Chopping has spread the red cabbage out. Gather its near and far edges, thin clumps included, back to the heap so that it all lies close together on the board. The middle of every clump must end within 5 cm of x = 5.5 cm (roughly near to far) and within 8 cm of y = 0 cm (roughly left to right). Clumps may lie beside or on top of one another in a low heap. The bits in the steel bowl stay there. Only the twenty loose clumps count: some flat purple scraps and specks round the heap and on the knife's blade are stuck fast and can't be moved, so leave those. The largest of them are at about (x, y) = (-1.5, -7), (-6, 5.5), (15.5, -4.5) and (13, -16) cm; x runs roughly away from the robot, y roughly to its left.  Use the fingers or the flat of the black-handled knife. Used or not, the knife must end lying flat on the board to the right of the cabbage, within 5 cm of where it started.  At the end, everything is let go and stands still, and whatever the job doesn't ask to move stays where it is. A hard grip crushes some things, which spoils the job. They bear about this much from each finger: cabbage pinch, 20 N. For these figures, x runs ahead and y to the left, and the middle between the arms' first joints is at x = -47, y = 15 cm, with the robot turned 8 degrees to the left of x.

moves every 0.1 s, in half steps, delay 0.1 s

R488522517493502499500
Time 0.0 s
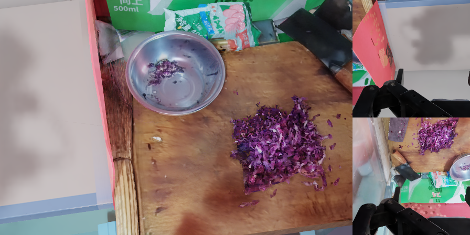C562 R570645328494588548401499490088e569600178 L421645311498588547400502492087e446601164

R479544533486504498500
R477546538484504499500
R472558552482506500500
R470562562482506500500
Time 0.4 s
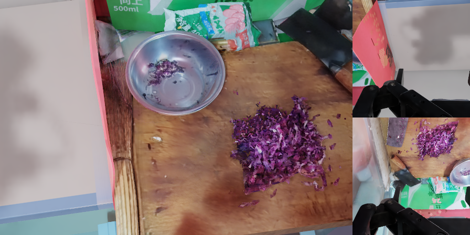C562 R568650330496590543400500490088e569596182 L421645311498588547400502492087e446601164

R465564569482506500500
R462568572480506501500
R463570574480506501500
R464572576480506501500
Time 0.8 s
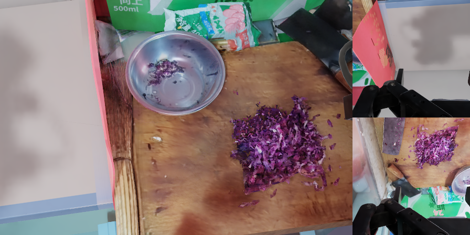C562 R564661336497594535400500493088e569586194 L421645311498588547400502492087e446601164

R464572576480508501500
R462574575480508501500
R462576575480508501500
R461578573481506503500
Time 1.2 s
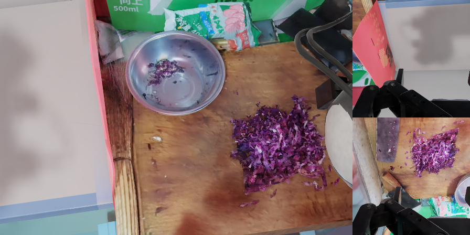C562 R559672344499597526400500495088e567578212 L421645311498588547400502492087e446601164

R462578572481506503500
R462580572481508503500
R464580572482508500500
R465578569483508502500
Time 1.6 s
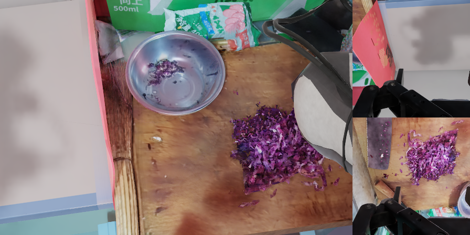C562 R555684351499599516400500498088e565574230 L421645311498588547400502492087e446601164

R468570565485506501500
R474560560487506502500
R479548551489506501500
R482536545491504500500
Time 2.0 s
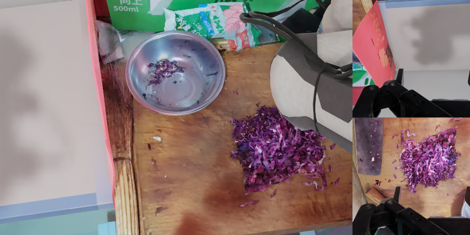C562 R551694357500600508400500500088e564574246 L421645311498588547400502492087e446601164

R483528538491504500500
R487522531493504499500
R488518526493504499500
R490514521493504499500
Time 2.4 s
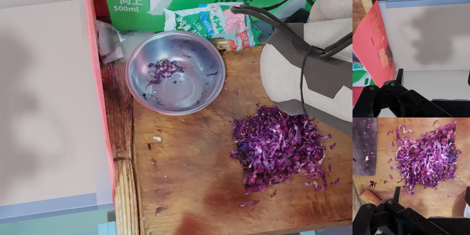C562 R549699361499600505400499501088e563576255 L421645311498588547400502492087e446601164

R491512518493504499500
R493512517492504497500
R494510514493502499500
R496504511493502499500
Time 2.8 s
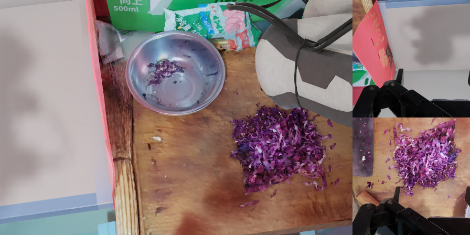C562 R548702363499600503400499502088e563577259 L421645311498588547400502492087e446601164

R497500508495502498500
R498496505
R498496505
R499496503
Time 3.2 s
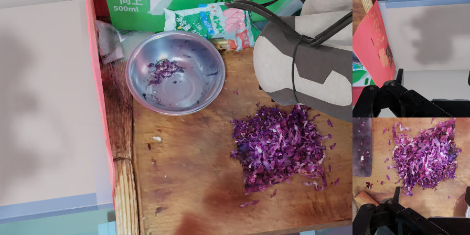C562 R548703363499600502400499502088e563577261 L421645311498588547400502492087e446601164

R500496504
R500498504
hold
hold
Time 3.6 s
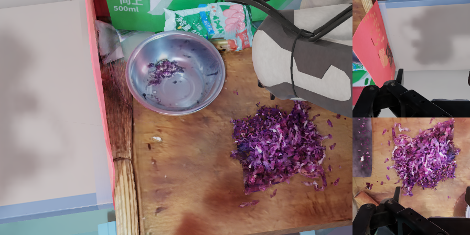C562 R547702364499600500400499503088e563577261 L421645311498588547400502492087e446601164

hold
hold
hold
hold
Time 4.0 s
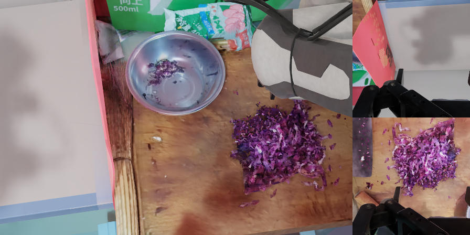C562 R547702364500600500400500503088e563577262 L421645311498588547400502492087e446601164

hold
R497514513500500500470
R496530527500498500470
R492556542500498500471
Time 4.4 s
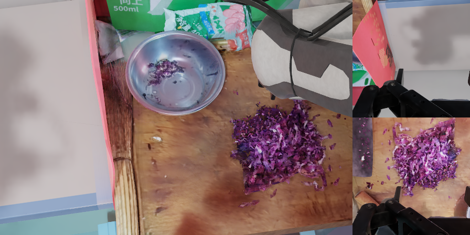C562 R547703364500600500400500503081e563578263 L421645311498588547400502492087e446601164

R488576553501498502482
R487584558503498501492
R487590563
R486590565
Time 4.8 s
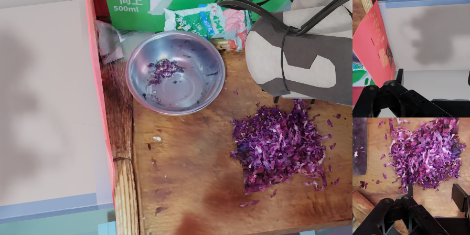C562 R547712369500600498400500502057e562581272 L421645311498588547400502492087e446601164

R487584563
R486580561
R488572557
R490564552
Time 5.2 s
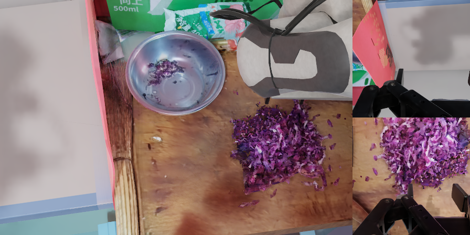C562 R545724375500600498400500502057e561588283 L421645311498588547400502492087e446601164

R492554547
R496542540
R496534536506498499500
R498526532506498499500
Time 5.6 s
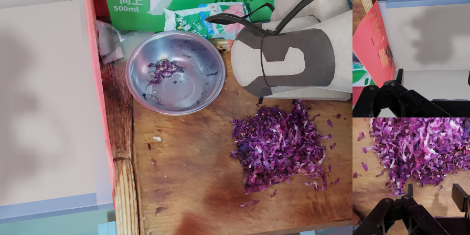C562 R544731380500600497400500502057e560593290 L421645311498588547400502492087e446601164

R498522528506498499500
R500522527507500501500
R501522524507500501500
R501522524
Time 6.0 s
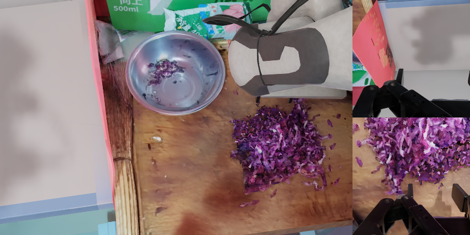C562 R543734382500600498400500501057e560596293 L421645311498588547400502492087e446601164

R502520521
R502514521
R503510519
R504506516
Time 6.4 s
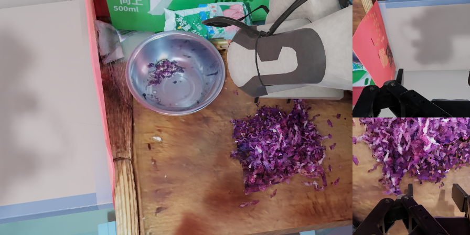C562 R543737383500600498400500501057e560597295 L421645311498588547400502492087e446601164

R504504513
R504502512
R504502507
R502502504
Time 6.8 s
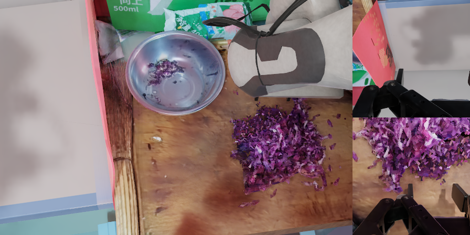C562 R543737385500600499400500501057e560598295 L421645311498588547400502492087e446601164

hold
hold
hold
hold
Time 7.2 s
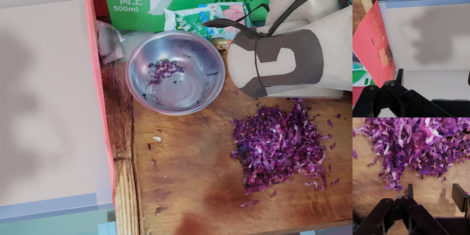C562 R543738386500600501400500501057e559598295 L421645311498588547400502492087e446601164

hold
R500500496
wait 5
R497502499
R496508500
R496510500
R496514502
R496518502
R497520504
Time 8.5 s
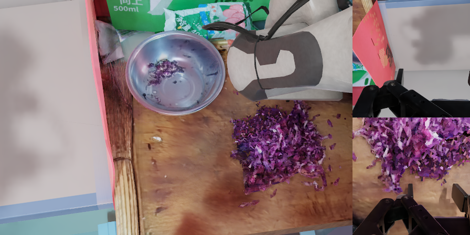C562 R543738385500600501400500501057e559598295 L421645311498588547400502492087e446601164

R497520504
R498520505
R498518505
R498518505
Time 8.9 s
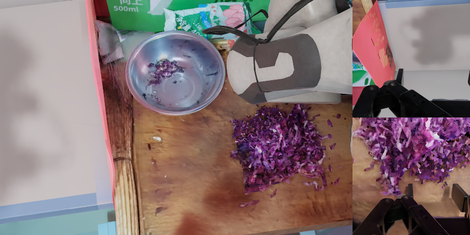C562 R543740385500600500400500501057e559599296 L421645311498588547400502492087e446601164

R498518505
R499518507
R499518507
R497518508
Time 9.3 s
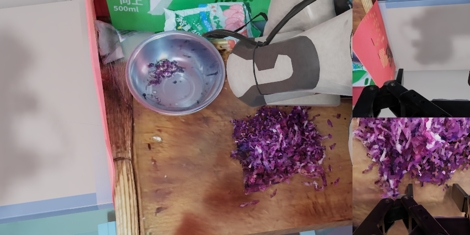C562 R543742385500600500400500501057e559600297 L421645311498588547400502492087e446601164

R497518508
R497518508
R498518510
R498520510
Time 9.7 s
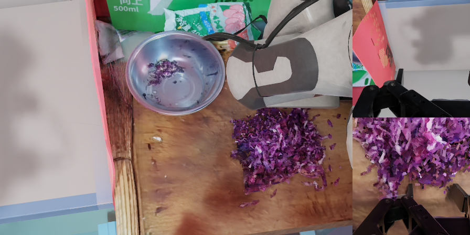C562 R543743384500600500400500501057e559601298 L421645311498588547400502492087e446601164

R498524510
R498526510
R498530510
R498534510
R500500500
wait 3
R499498494
R499498489
R498498483
R499498476
R499498471
R498498474
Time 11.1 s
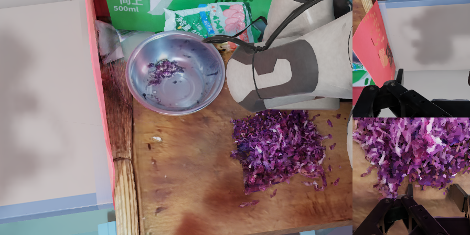C562 R543743384500600501400500501057e559600297 L421645311498588547400502492087e446601164

R499498476
R499498480
R499498485
R498498487
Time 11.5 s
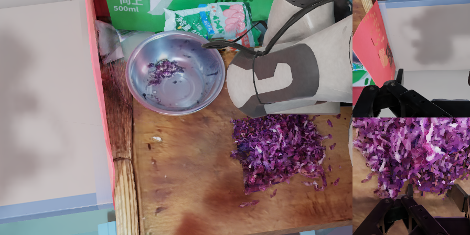C562 R542743381500600501400500500057e559599296 L421645311498588547400502492087e446601164

R499498489
R500498491
R500498491
R499498494
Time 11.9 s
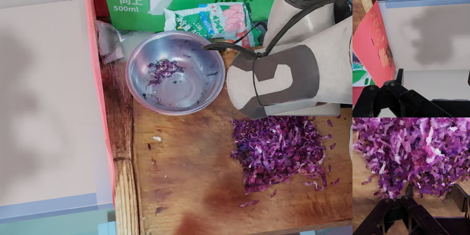C562 R542743381500600501400500500057e559599296 L421645311498588547400502492087e446601164

R500498496
hold
hold
hold
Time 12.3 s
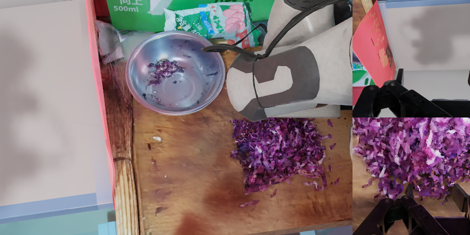C562 R542743380500600500400500501057e559598296 L421645311498588547400502492087e446601164

R499498503
R499498503
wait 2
R501498502500500500488
R501498502500500500488
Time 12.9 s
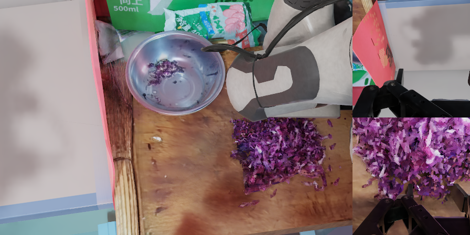C562 R542743380500600501400500501056e559598295 L421645311498588547400502492087e446601164

R501498502500500500490
hold
hold
hold
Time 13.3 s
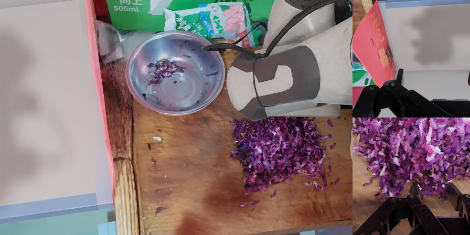C562 R542743380500600501400500501046e559598295 L421645311498588547400502492087e446601164

hold
hold
R500502500500500500508
R500502500500500500508
R500502500500500500507
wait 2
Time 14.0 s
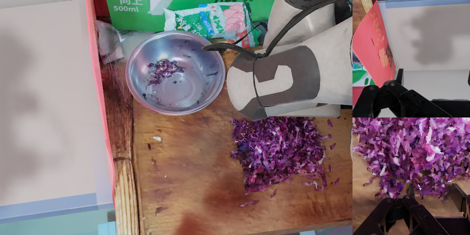C562 R542743380500600501400500501054e559598295 L421645311498588547400502492087e446601164

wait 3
R500502500500500500492
R500502500500500500492
R498502501500500500493
hold
hold
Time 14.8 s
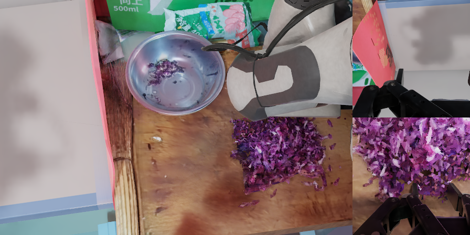C562 R542743380500600501400500501046e559598295 L421645311498588547400502492087e446601164

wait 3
R500502500500500500508
R500502500500500500508
R501502502500500500506
hold
hold
